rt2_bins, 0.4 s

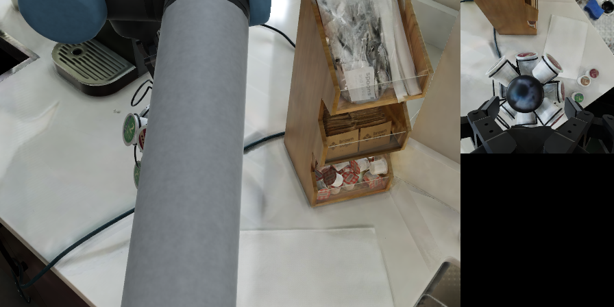R 660 249 393, 13 -22 -97, -85 -52 0, 85. Camera 155 6 906, 60 19 -77, 30 -95 0

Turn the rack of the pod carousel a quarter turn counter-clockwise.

0 132 131 123 128 128 128 0
